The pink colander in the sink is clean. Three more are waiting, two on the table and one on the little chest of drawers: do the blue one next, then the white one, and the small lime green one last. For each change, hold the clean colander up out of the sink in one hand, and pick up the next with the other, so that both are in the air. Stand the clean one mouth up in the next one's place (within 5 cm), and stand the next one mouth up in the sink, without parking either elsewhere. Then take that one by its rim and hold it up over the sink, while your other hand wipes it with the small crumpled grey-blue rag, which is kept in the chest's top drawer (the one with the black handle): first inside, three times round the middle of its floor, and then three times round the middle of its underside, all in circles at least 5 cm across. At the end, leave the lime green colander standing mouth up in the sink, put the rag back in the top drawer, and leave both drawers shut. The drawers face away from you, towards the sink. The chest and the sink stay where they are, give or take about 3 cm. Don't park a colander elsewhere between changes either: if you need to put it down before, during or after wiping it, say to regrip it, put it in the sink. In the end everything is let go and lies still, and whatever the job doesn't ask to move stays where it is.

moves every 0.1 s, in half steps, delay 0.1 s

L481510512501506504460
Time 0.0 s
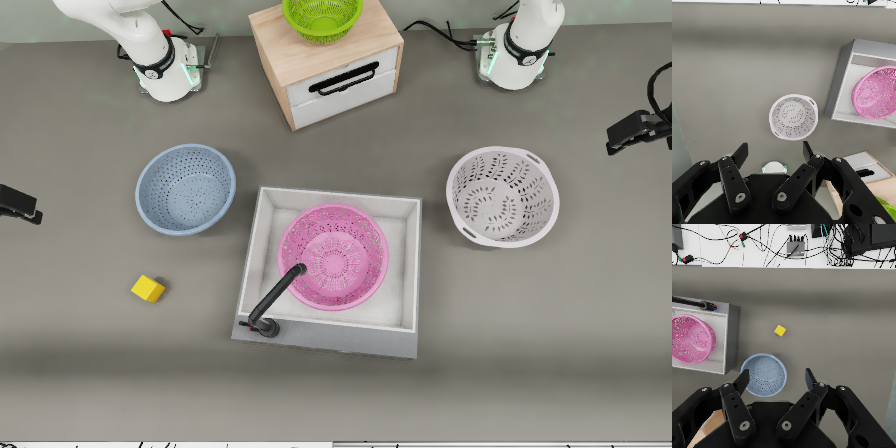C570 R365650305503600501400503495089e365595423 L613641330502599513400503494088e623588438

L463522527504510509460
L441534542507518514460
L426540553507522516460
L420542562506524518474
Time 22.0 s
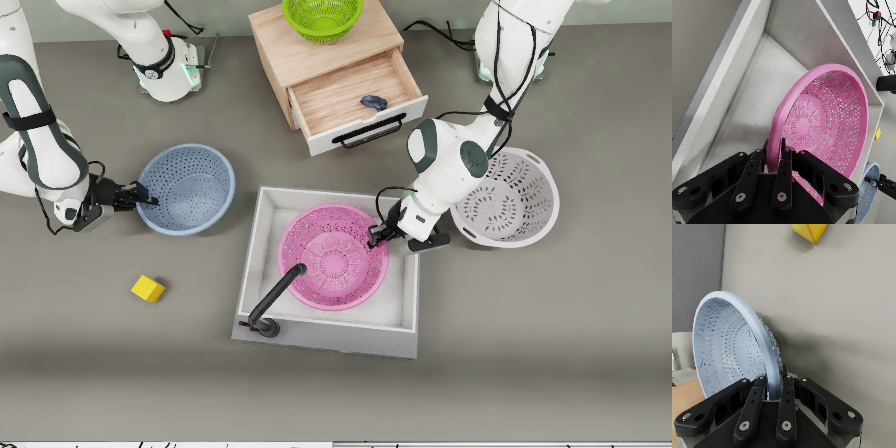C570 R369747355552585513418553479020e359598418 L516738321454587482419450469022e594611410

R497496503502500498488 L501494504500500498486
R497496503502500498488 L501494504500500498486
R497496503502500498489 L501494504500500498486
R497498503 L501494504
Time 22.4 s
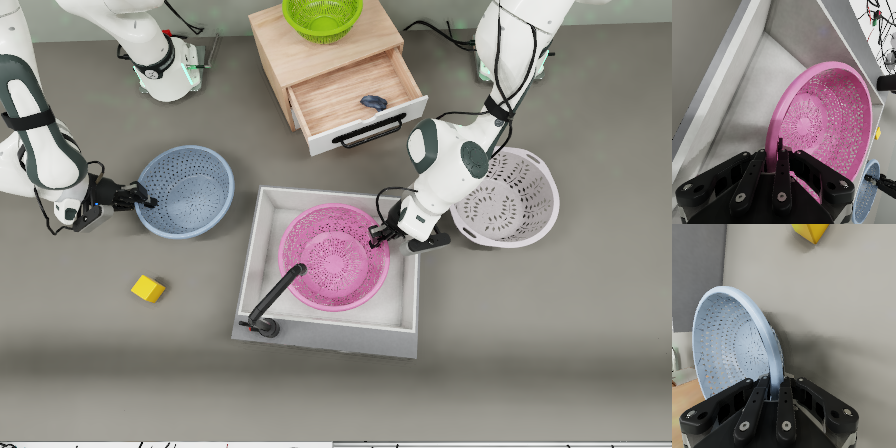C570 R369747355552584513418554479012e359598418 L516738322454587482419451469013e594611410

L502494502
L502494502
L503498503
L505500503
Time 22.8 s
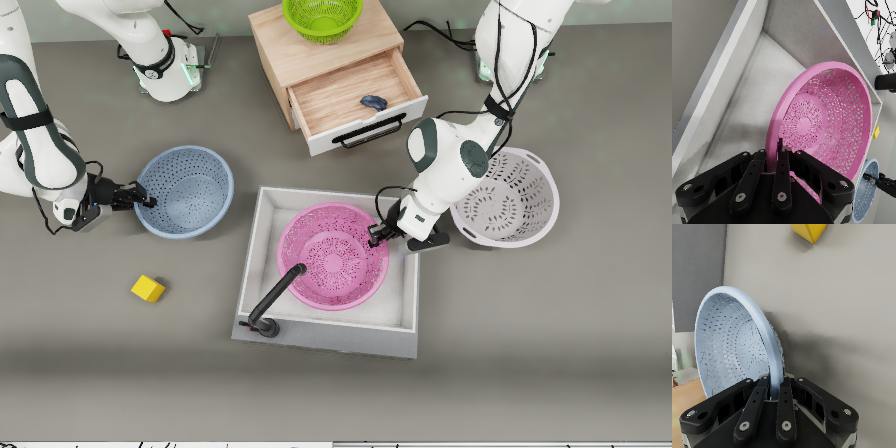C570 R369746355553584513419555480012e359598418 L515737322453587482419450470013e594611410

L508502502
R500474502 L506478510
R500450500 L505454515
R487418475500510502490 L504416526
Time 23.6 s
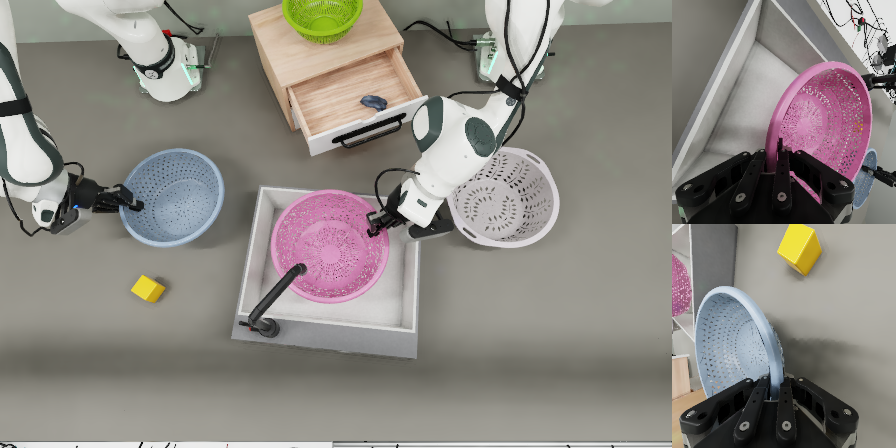C570 R366736348554584510418555485012e358595422 L514723324454587482419451469013e596603418

R476446452502526502490 L505446540
R477452450503526503490 L485472546
R478450444502528500490 L467492554500502498490
R474442433502532500490 L449502562498504498490
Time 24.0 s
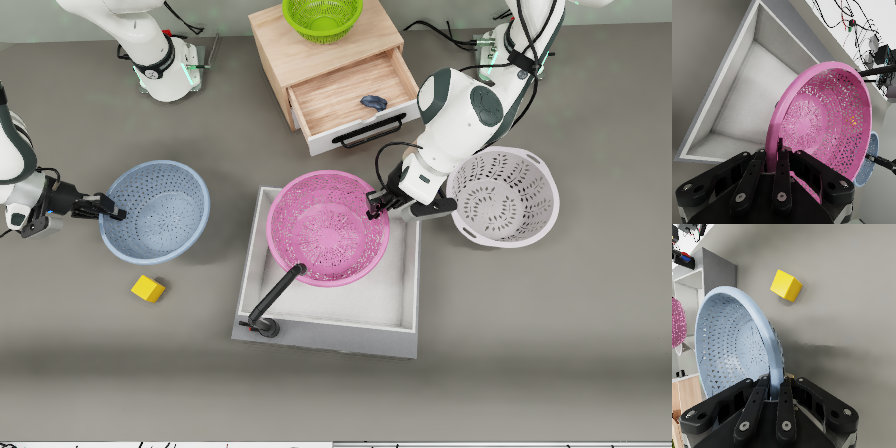C570 R360727337554584501416554497012e357594424 L513711332454587483419451469013e599597427

R480450444502528498490 L454504549
R474440424500534498490 L439474552
R466430406500542498490 L426446557496502501490
R465424400501544496490 L431438550
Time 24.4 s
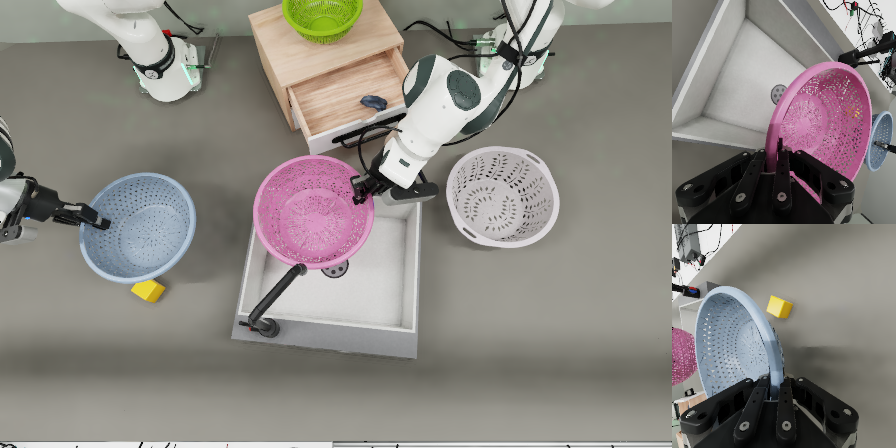C570 R356721330553585495416553507012e356594424 L506711340454588485418452469013e598596429

R470430407499542496490 L445444537
R476444423501534496490 L466460521
R483458439501530496490 L481476510
R491470451501524496490 L487488503
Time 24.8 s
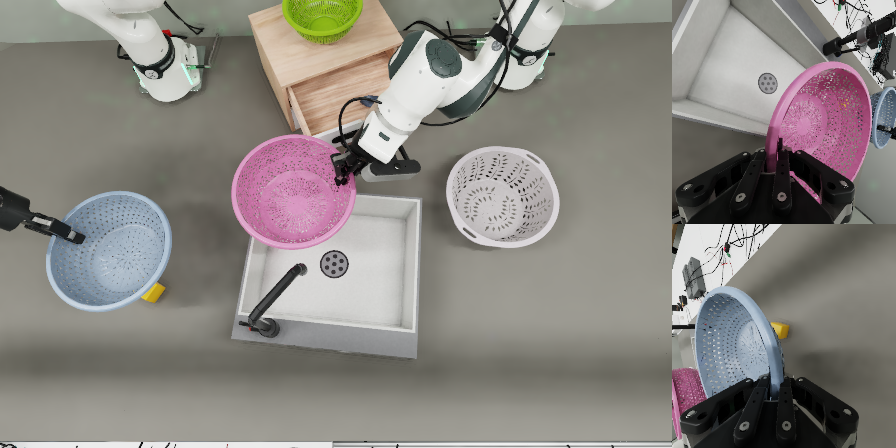C570 R349710317550585485418553524012e356594424 L496702348453587484418450470013e598594434

R493476457501520496490 L492494500
R497480460499518496490 L492496498
R496482462499516496490 L495496497
R497484467499516496490 L495496495
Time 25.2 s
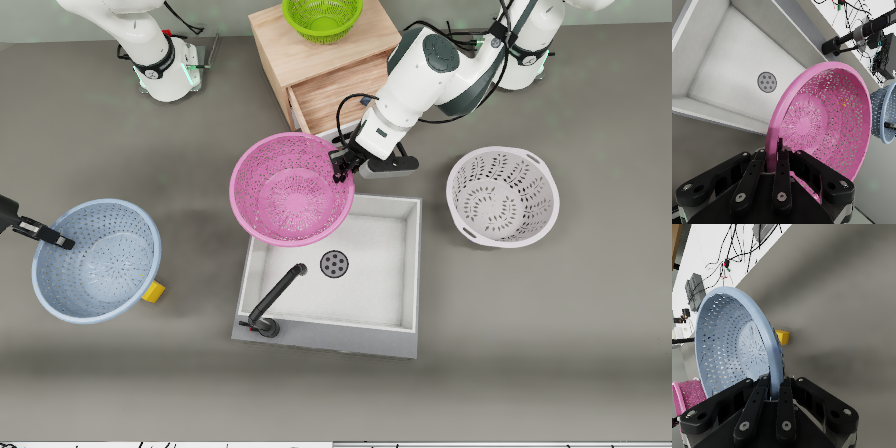C570 R347706312549585481420553530012e356594424 L495701349453587484418451470013e598594435

R497484467499516496490 L495496495
R497484469499514496490 L495496497
R497484469499514496490 L495496497
R498486471499514496490 L495496497
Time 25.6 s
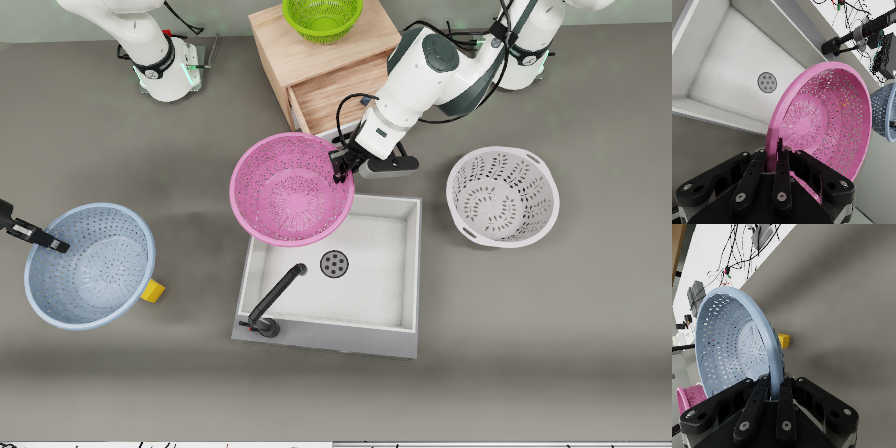C570 R346704310549585480421553532012e355595424 L495701349454587484418451470013e598594435

R502490474499512496490 L495498497
R505492479499510496490 L495498497
R506494481499508496490 L495500497
R506494481499508496490 L497500497
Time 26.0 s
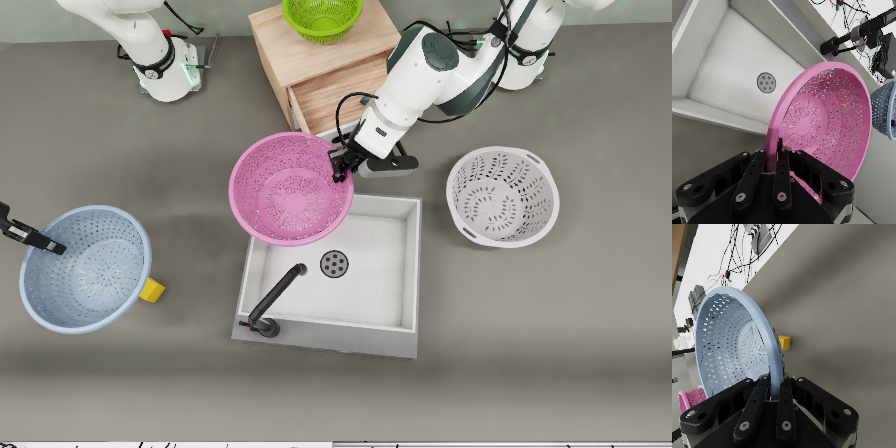C570 R345703309548585479422553534012e355595423 L495701349454587484418451471013e598594435

R506494481499508496490 L497502497
R504496484500506498490 L498504498
R503498488 L498504498
R504500493 L498504498
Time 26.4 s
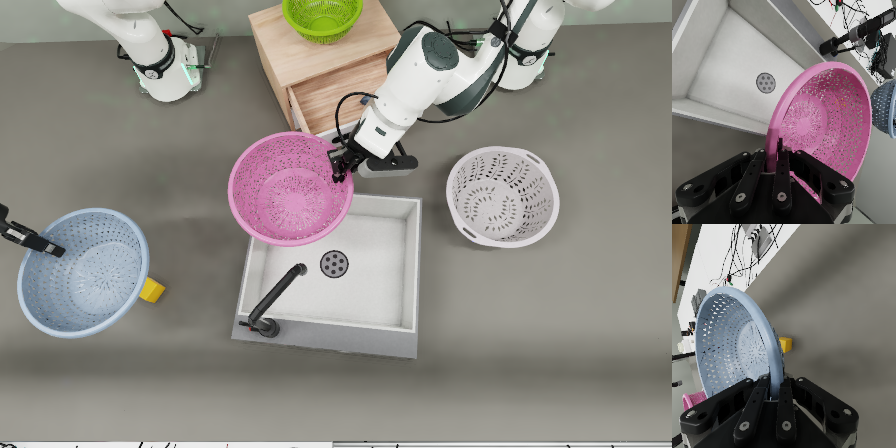C570 R346703307549584477424554536012e355595423 L495700349453587484418451471013e598594435

R505500497 L498504498
R504500499 L498504498
R504500501 L498504498
L498504498
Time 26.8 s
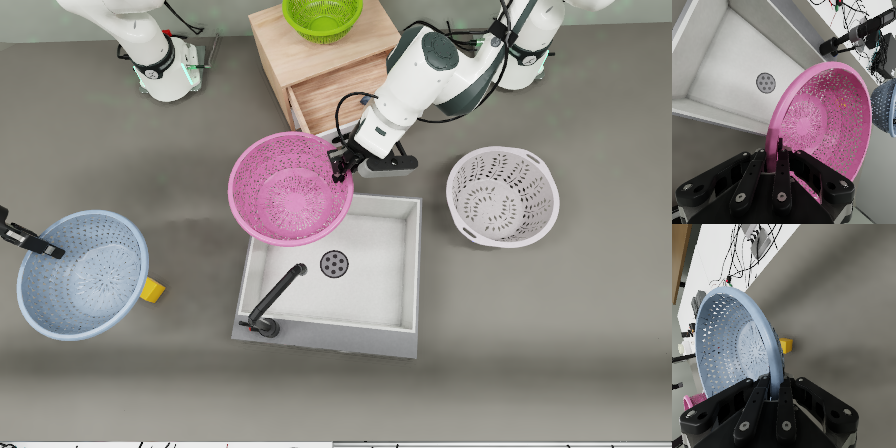C570 R346703307549584477424554537012e356595422 L495700349453587484418451471013e598594435

L498504498
hold
hold
hold
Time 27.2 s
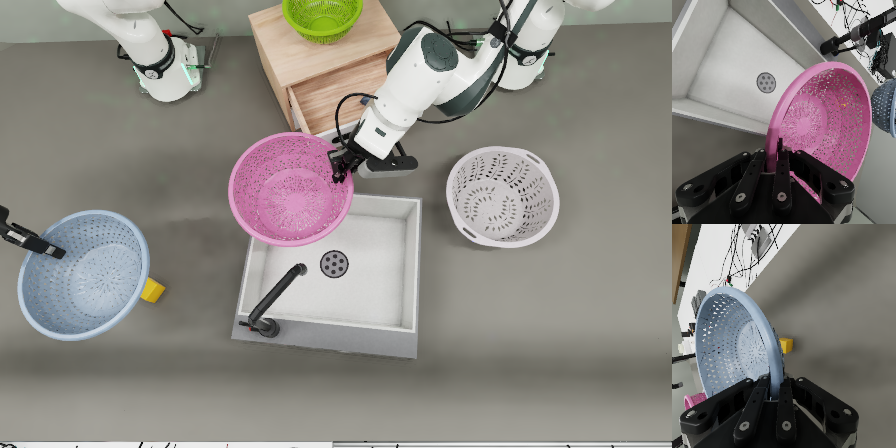C570 R346703307549584477424554537012e356595422 L495701349454587484418451471013e598594435

hold
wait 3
L478502505500504500490
L457506511
L430510519498506498490
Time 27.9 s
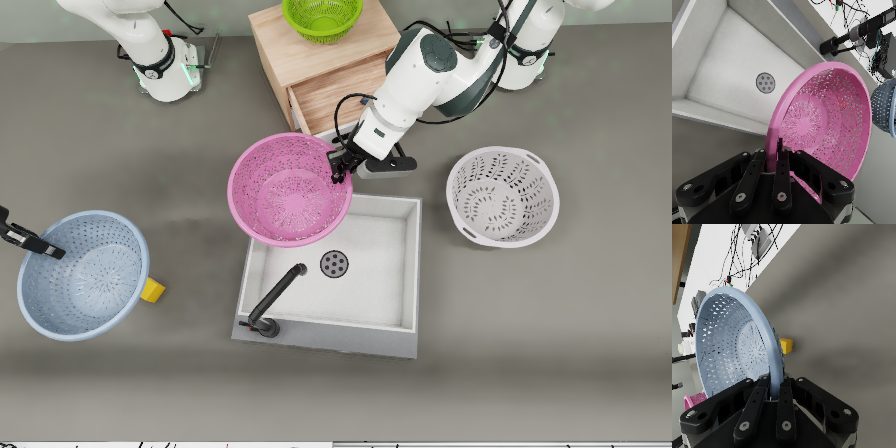C570 R346703307549584477424554537012e356595422 L494701348453587484418451471013e597594435

L410514527500506498490
L401516529500506498490
L400518526500506498490
L402518523500506498490
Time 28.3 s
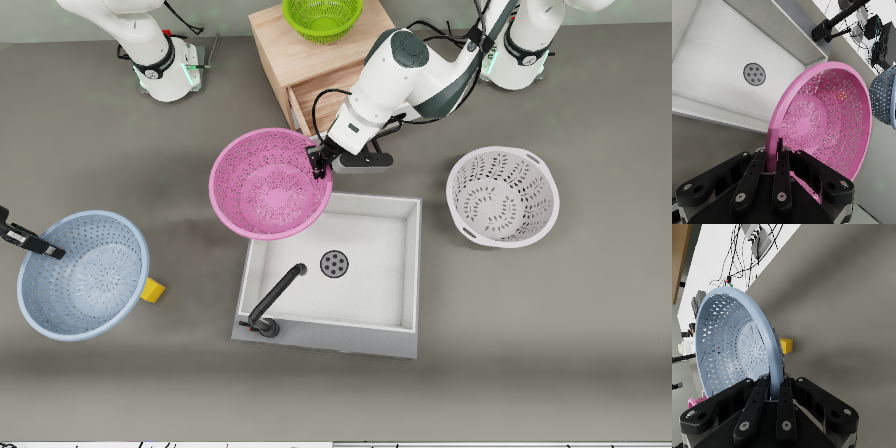C570 R346703306549584477424554537012e356595422 L482702352454587485417451474013e592597433

L403518519500506498490
L405518520500508498490
L406518518500508498490
L406518518501506496490
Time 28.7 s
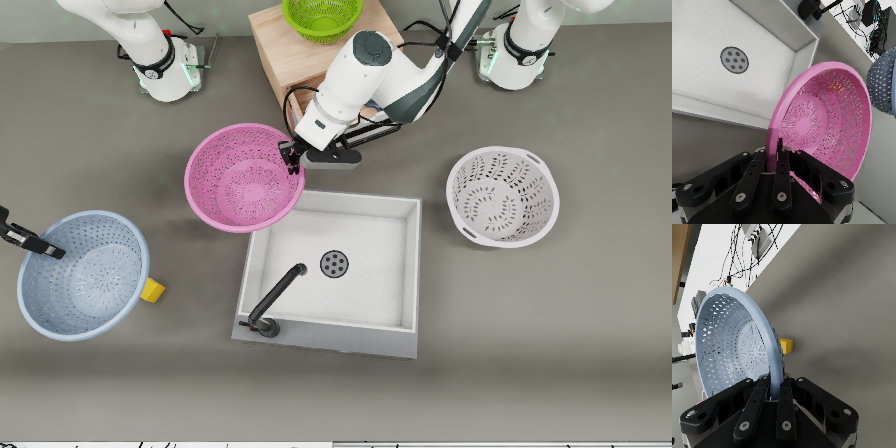C570 R346703306549584477424554537012e356595422 L469704356453587486416451477013e585602431

L406520518501506496490
L404522517501506496490
L404524517500506498490
L406530518498506498490
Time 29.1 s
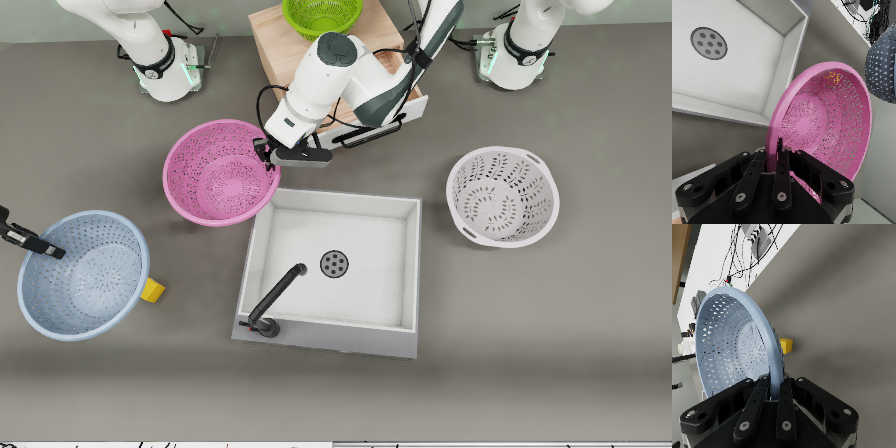C570 R346703307549584477424554537012e356595422 L455707360453588488415452480013e577609429

L406536516499506496490
L408540516499506496490
L413548513499506496490
L416556510498506498490
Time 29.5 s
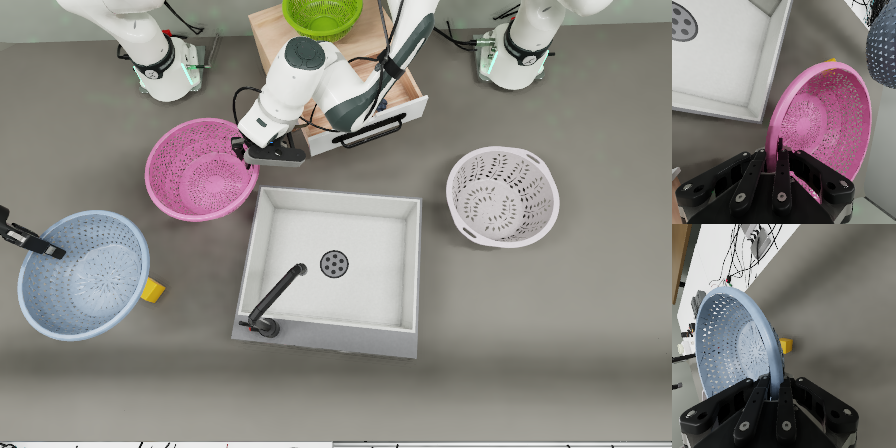C570 R346703307549584477424554537012e356595422 L440713364454588489414453483013e568619428

L421564507498506498490
L427570504498506498490
L432576503498506498490
L442564501
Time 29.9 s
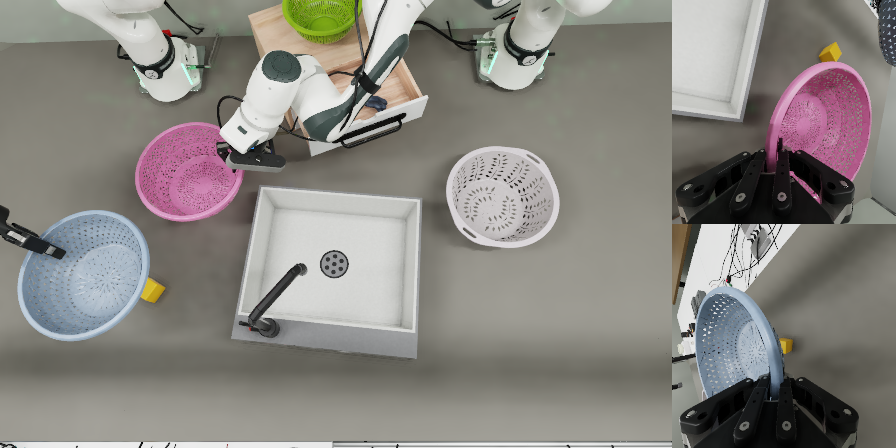C570 R346703307549584477424554537012e356595422 L430723367454588491413453486013e560631427

L451562497
L460558495
L469556493
L474554490
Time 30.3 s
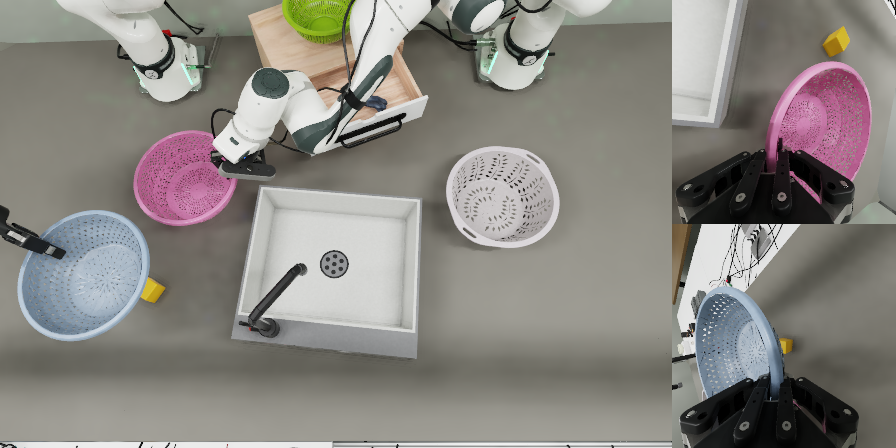C570 R346703307549584477424554537012e356595422 L424733367454589491412454487013e555644426

L477550491
L479546491
L485528493
L489512495
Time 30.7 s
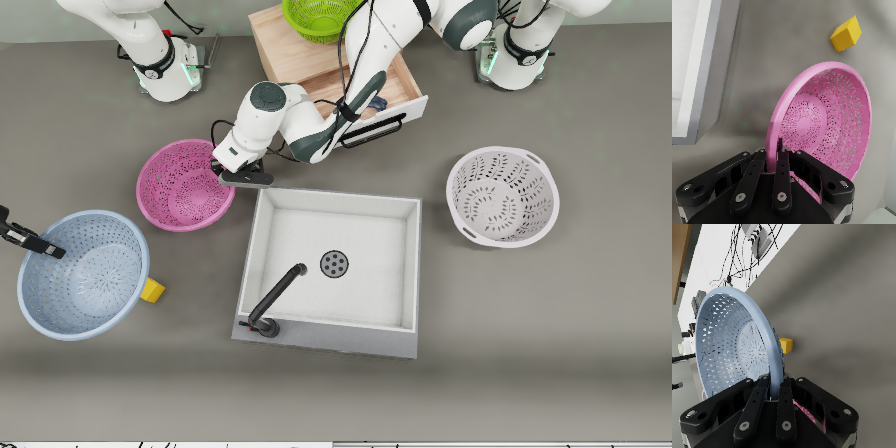C570 R346703307549584477424554537012e356595423 L421742366454589491412454487013e553654425

L493500496
hold
hold
hold
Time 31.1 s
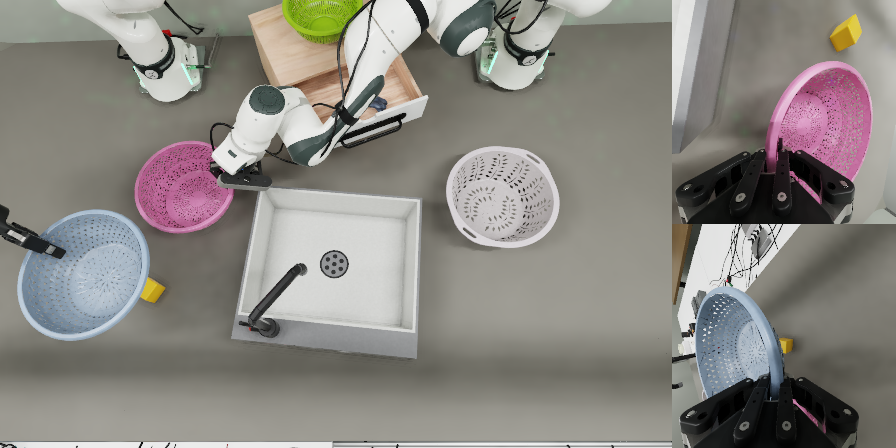C570 R346703307549584477424554537012e356595423 L420743366454588491413453488013e553657425

R523502507 L500500500500502498540
R546504515 L500500500500502498540
R573506523500502500490 L500500500500500498540
R588506528 L502502500500500500534
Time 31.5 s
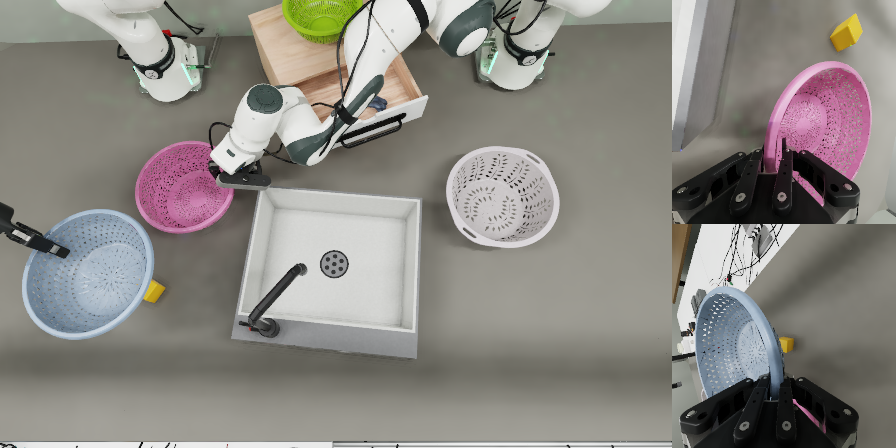C570 R349703307549584477424554536012e356594424 L420742366455589491412454488030e553658425

R595504532498506500490 L502504500500500500521
R570500526 L502504500500500500507
R568500528498506498490
R570500526499506496490
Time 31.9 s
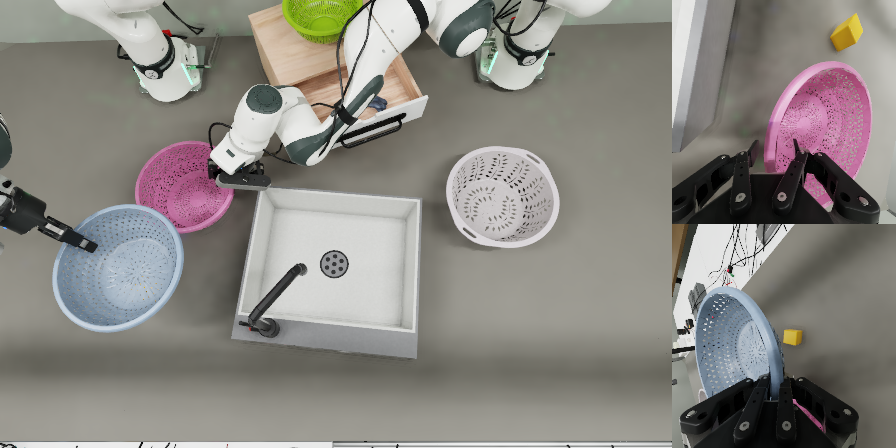C570 R363705311547585477423552536012e359592429 L420743366455589491412454488058e553658425

R580500526499506496490
R567500519499506496490
R574498519499506496490 L508486502
R578498520497508495490 L516472504
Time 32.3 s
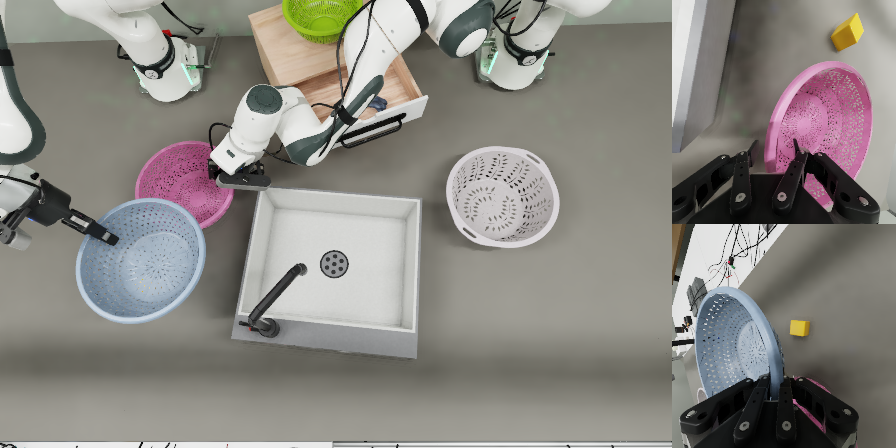C570 R373706315546586477423552537012e361590433 L420743366455589491412454488058e553658425

R585500521497508495490 L523458505
R568498517499508494490 L527462508
R571498520499506494490 L541448511
R574498519499508494490 L550438513
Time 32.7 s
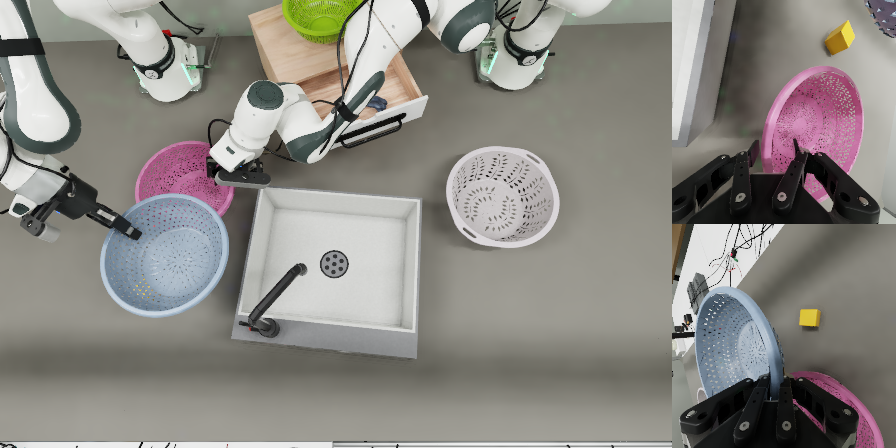C570 R385707319545586476423551537012e363589436 L420739366454588490413453488058e553654425

R584500519499508494490 L560428516
R568498515499506496490 L556440517
R572498516499506496490 L566442523506496493506
R577498515499508494490 L573442529506492493506
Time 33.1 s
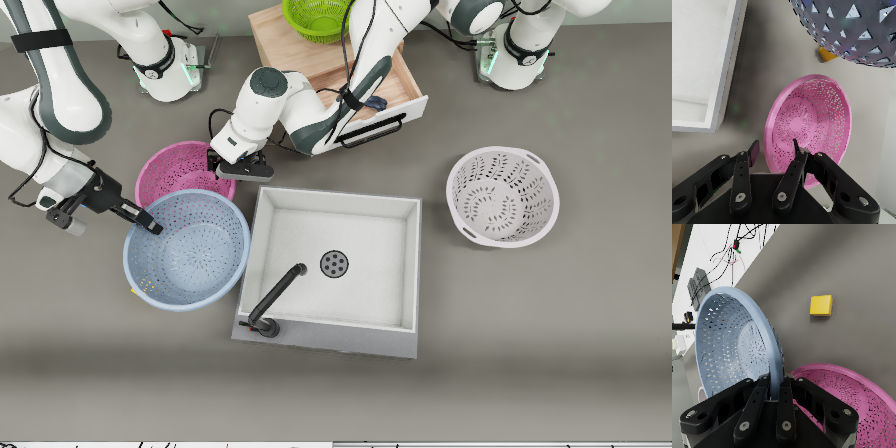C570 R396708322545586475423551538012e364589438 L424730365454588489413453487058e556643426

R586500518499508494490 L583440531508488494506
R571498514499506494490 L573452529508490494500
R573500514499506496490 L584454536508484494500
R575500515499508494490 L593456542510480492500
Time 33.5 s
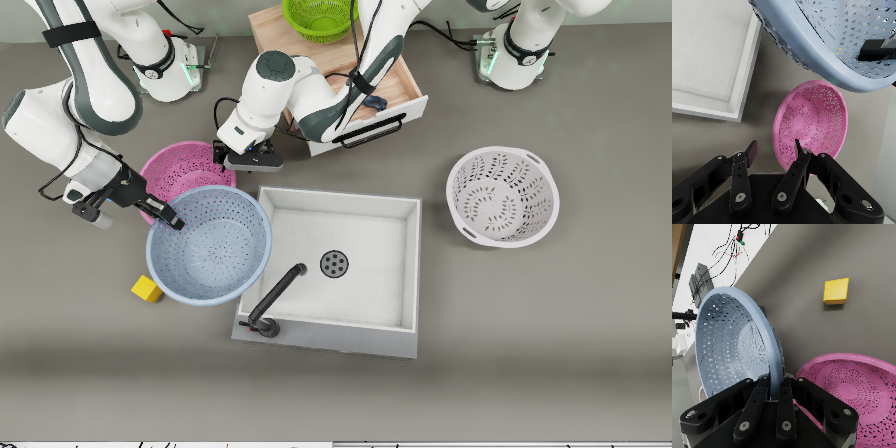C570 R406709324545586474424552538012e366589439 L430723367456589489412455483064e559632427

R584500517499508494490 L602454546510474490500
R569500514501506494490 L589462543510480492500
R573502512501506496490 L593458544510478492500
R575504511501508496490 L598460547510476490500
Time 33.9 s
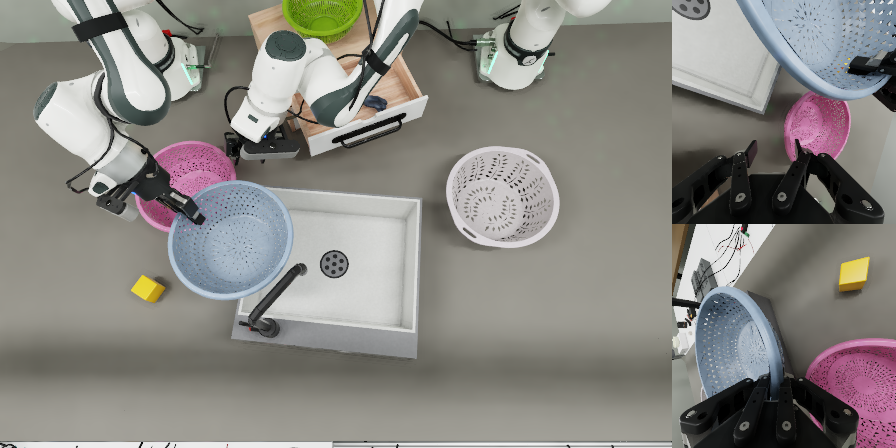C570 R418709328544585472424552539012e369589440 L440716370461591487414459471064e565620432

R586506511501508496490 L608458549512472491500
R572510508503506497490 L592464546510478490500
R577514505503506497490 L598462549510476490500
R579518504503508497490 L602462550511476488500
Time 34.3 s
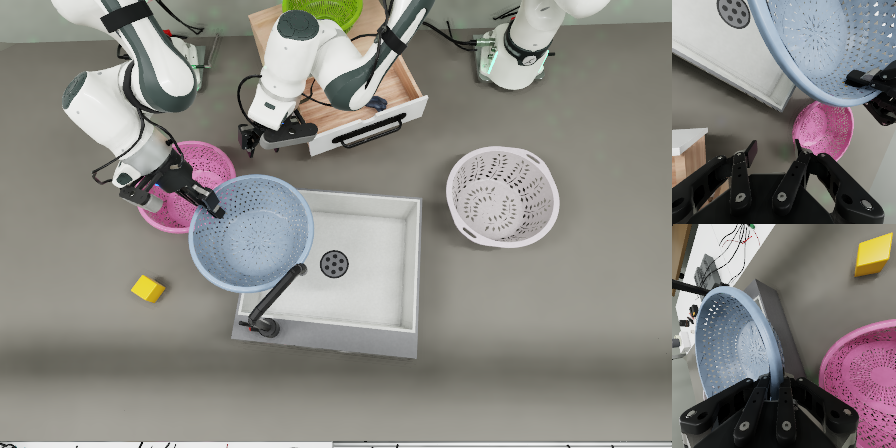C570 R430708331544585471425553539012e371589441 L450711373465593486417462458064e570611437

R588522501503508497490 L609460551511472488500
R575524496503506497490 L594468548509480490500
R579524493503506497490 L597466551510478490500
R586524491503506497490 L600468556510476490500
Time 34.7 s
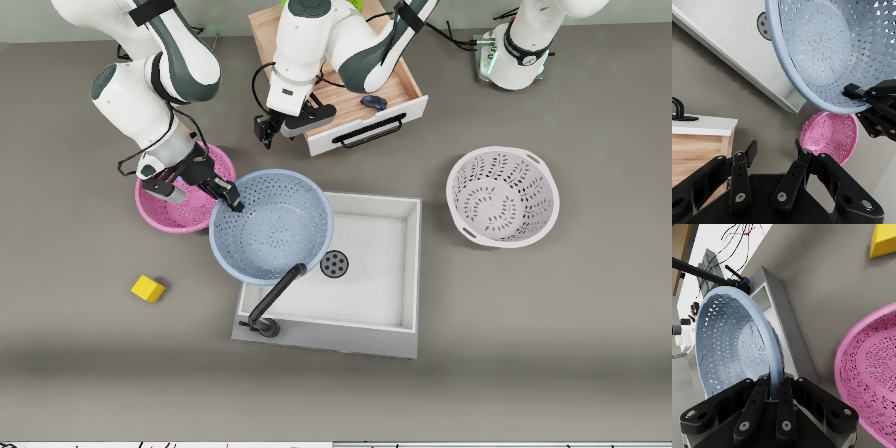C570 R440709335544585470425553540012e374589440 L460706376471595486423468445064e577603441

R597524489503508497490 L608466559511472488500
R581524486505506497490 L588472553510480490500
R578534481 L590472557510480490500
R574542472 L595474561510478490500
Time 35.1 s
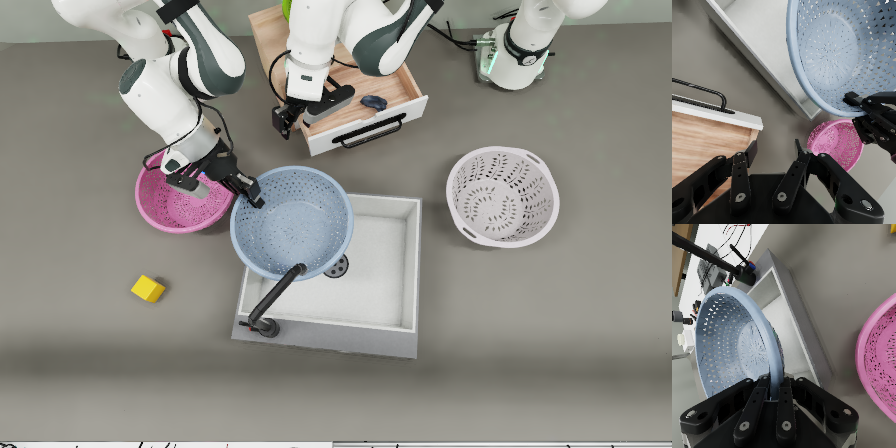C570 R451710337544584469427554541012e378590438 L471702381477596486430474434064e584597445

R577548466 L602476566510472490500
R563544467 L583480558508480492500
R559552464502504500490 L586480565510480492500
R554558459 L591482568510478492500
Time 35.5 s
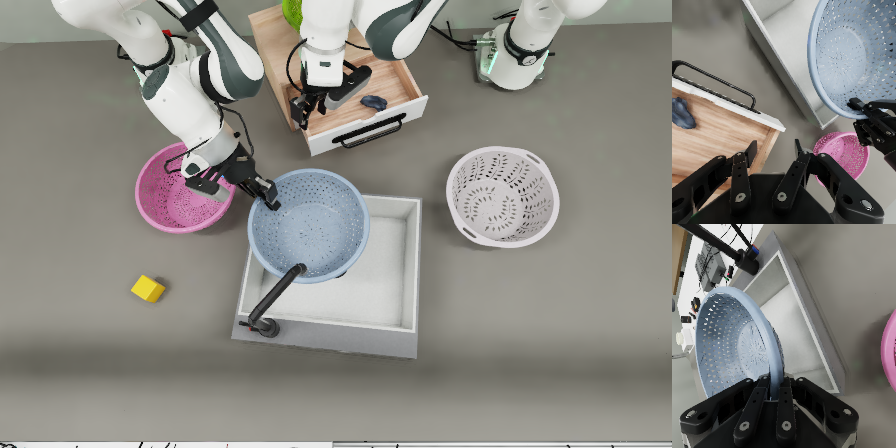C570 R460714337544584469427554542012e382593433 L481699386483598487438479424064e592593448

R555562455 L600484574510474490500
R546554459 L582486564510482494500
R547558457 L583488568510482494500
R545560457 L586492573510478492500
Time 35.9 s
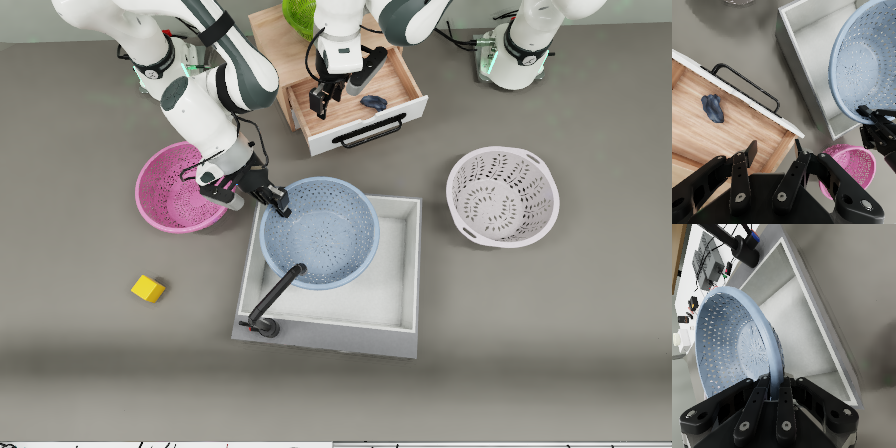C570 R465719334544584469427553542012e387597428 L491697393488599490448485416064e599589450

R547564455 L594494581510474490500
R542556460 L578494573508482494500
R535558465 L579492575508482494500
R528560467 L582494580510480494500
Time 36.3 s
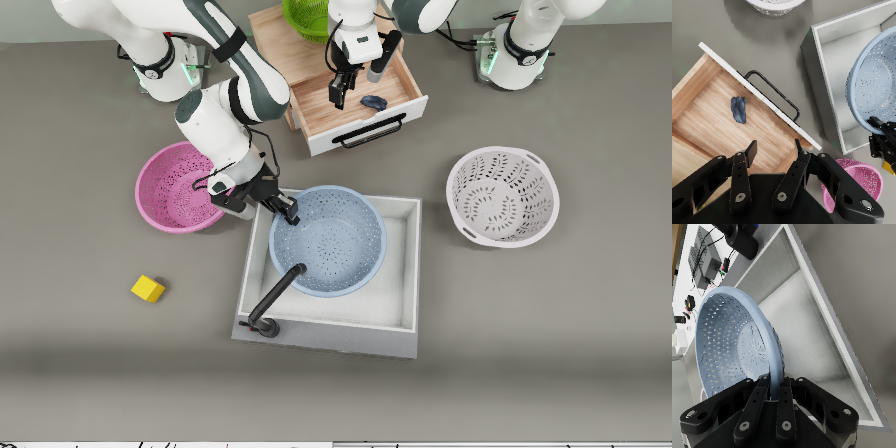C570 R470724331543585469427553542012e391600423 L500697400493599492460490409064e606587452

R525562471 L591494586510476492500
R521554472 L575494575508482494500
R516562473 L574492570508484494500
R512570474 L574492570508482494500
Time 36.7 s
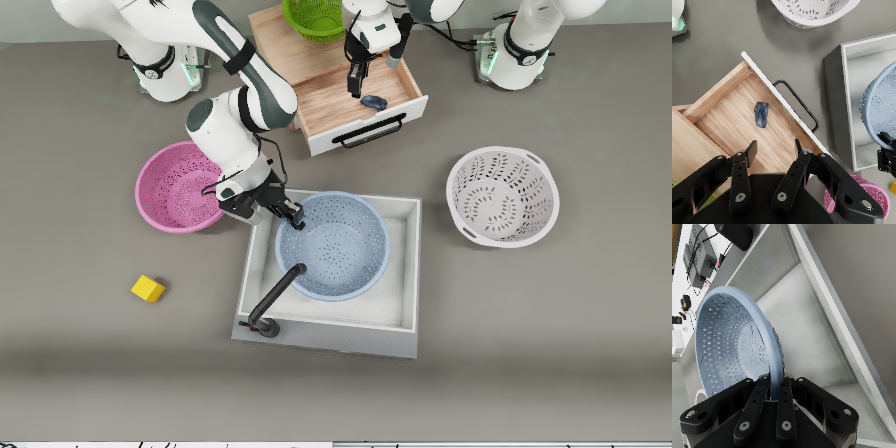C570 R472729331543585469427553543012e393604419 L508697407497600496470495405064e613586454

R509576477 L561494557505488495500
R509578477 L544494543502494498500
R509562477 L530494529
R511546478 L523496524
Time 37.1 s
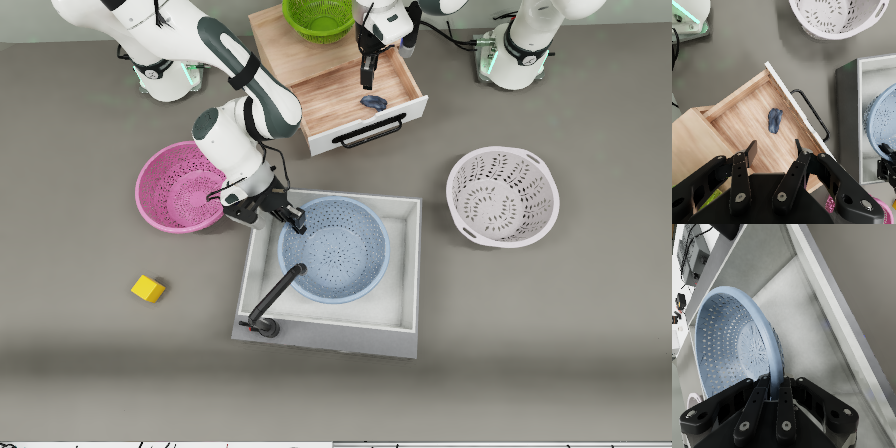C570 R472737330543585469426553543012e394608414 L515697413500600498479498402064e619585456

R511532480 L520496521
R510522482 L520496521
R510520484 L517494516
R508522483 L514494511
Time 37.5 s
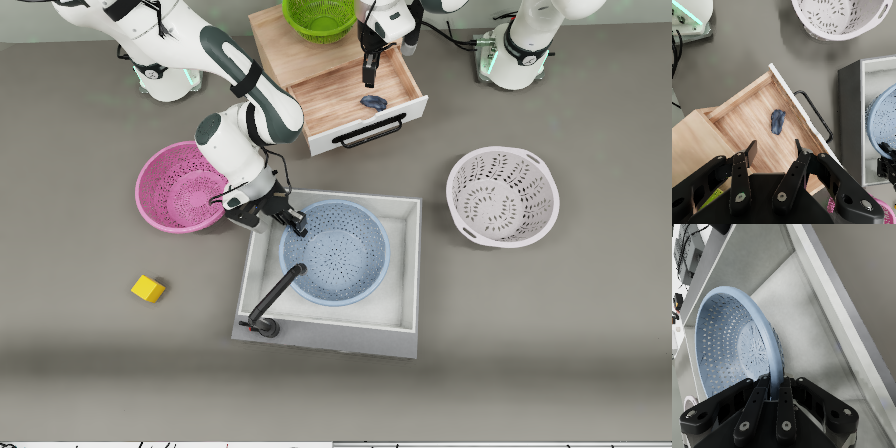C570 R472739329543585469427553543012e395610411 L516697415500600498478498402064e620585456

R505522485502500498540 L509494504
R505520489502500498540 L506498499
R503512495502500498540
R502504500502500500534 L498502498
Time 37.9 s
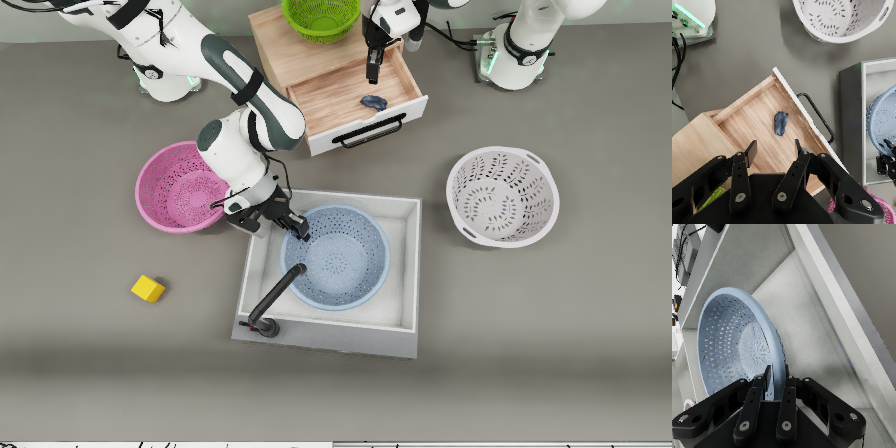C570 R473741327543585469427553544032e395612410 L518696416499600498478498403064e623584457

R501498504500498500520 L496504499
R501496506500498500507 L496502499
R499496506 L496502499
R499496506 L497502497
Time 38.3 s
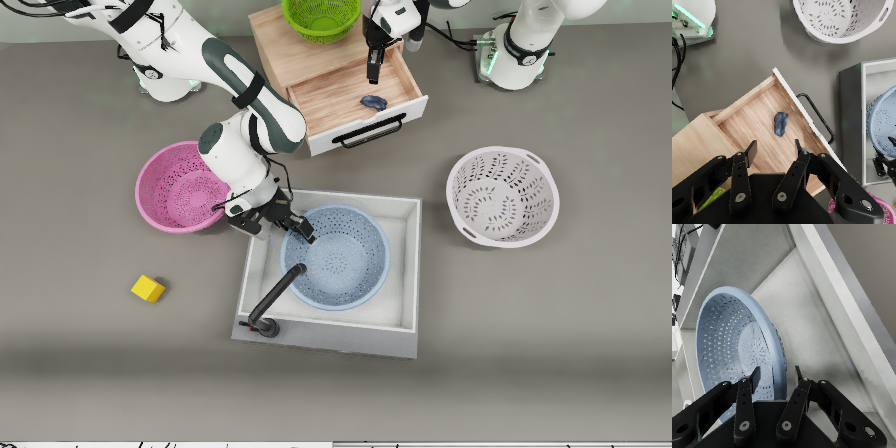C570 R474742327544585469427553543059e395613409 L518696416499600498478498403064e623584457

R497496505 L497502497
R497496505 L495502497
R495496505 L495502497
R495496503 L495502497
R495496503 L495502497
R485476511 L495502497
R475456519 L495502497
R465436529 L495500497
R459426534 L495498497
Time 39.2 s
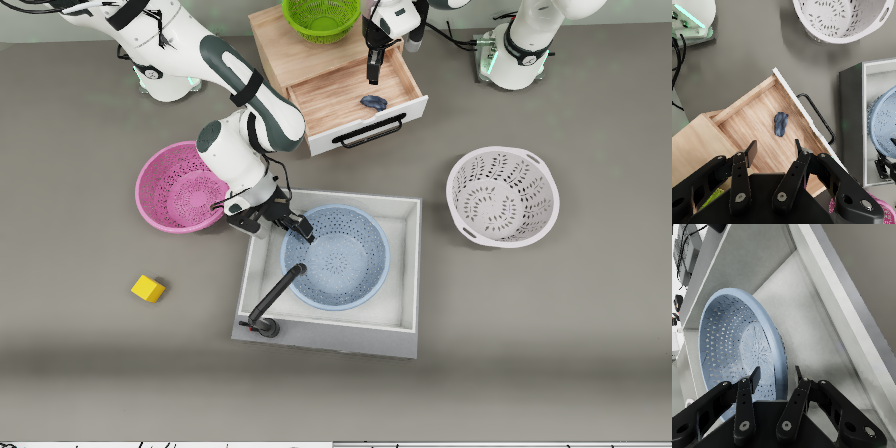C570 R473741327544584469427554543059e395612409 L518696416500600498478498403064e623584457

R457430535 L496498499
R460440532
R468460525
R472470522504504501500
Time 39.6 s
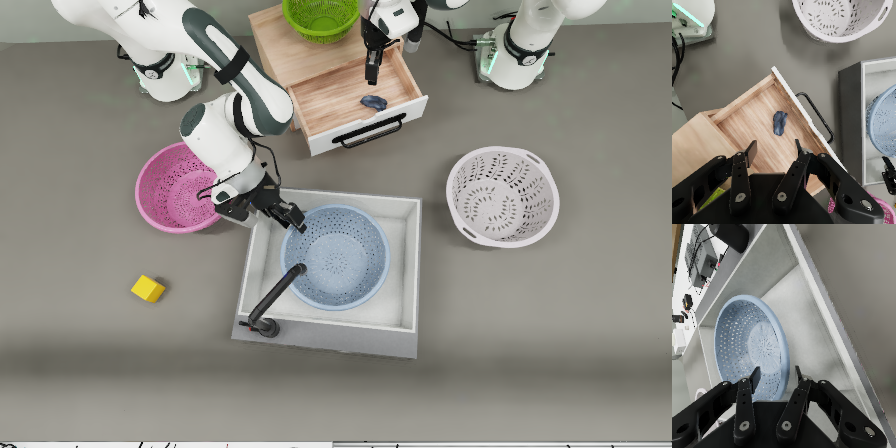C570 R469730330545584469427554541059e390604417 L517696416500600498478498403064e622584457

R477476519504506501500
R481480518504506501500
R484478517504504501500
R486478515
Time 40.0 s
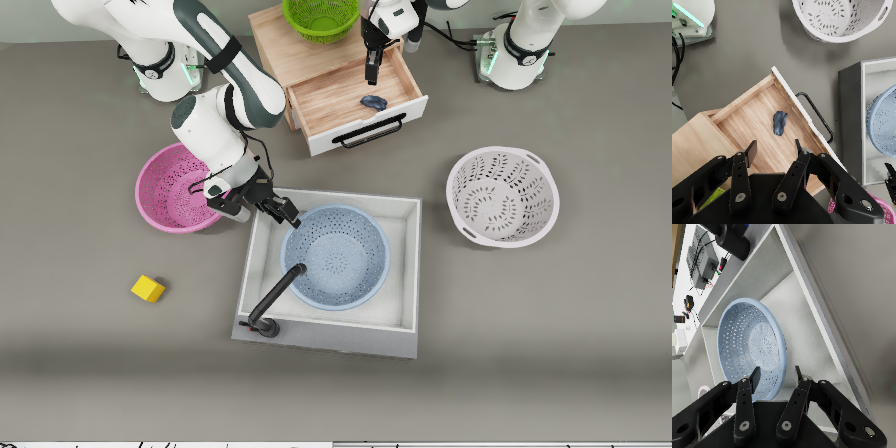C570 R466727332544584469427554542059e388601420 L517696416500600498478498403064e622584457

R487476513
R487476513
R489482514
R491488512
